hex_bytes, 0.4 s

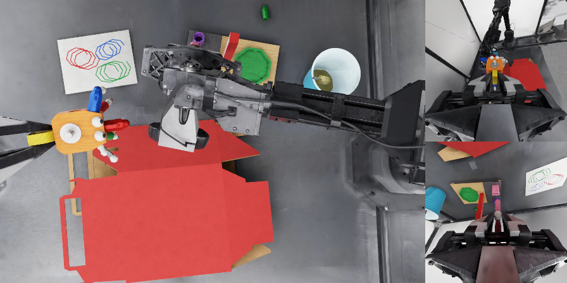R 12 709 184, 5 91 40, -99 -2 17, 18. L -165 490 33, 87 44 24, 14 24 -96, 12. Camera 867, 7 100 6, 100 -7 0

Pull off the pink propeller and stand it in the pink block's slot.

85F7EE88580E7FD811FFF800800800800800800FFF
